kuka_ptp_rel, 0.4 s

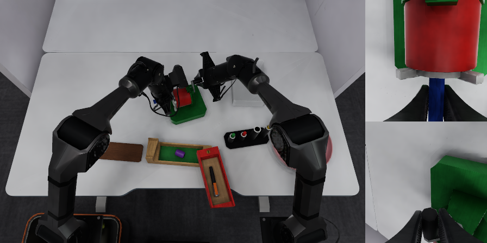R joints 20 127 -100 29 41 67, 493 -60 117, 33 48 -81, -83 -27 -49, 16. L joints -26 129 -105 -3 59 45, 433 59 97, 16 -13 -98, -94 -31 -12, 13. Camera -4 -4 876, 41 0 -91, 0 -100 0

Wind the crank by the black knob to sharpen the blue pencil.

R: PTP_REL {A1 -0.22, A2 2.67, A3 2.68, A4 3.50, A5 -4.45, A6 -4.64}
R: GRIP(0.0)
L: PTP_REL {A1 -0.04, A2 -0.14, A3 0.31, A4 0.09, A5 -0.33, A6 -0.09}
L: GRIP(0.0)
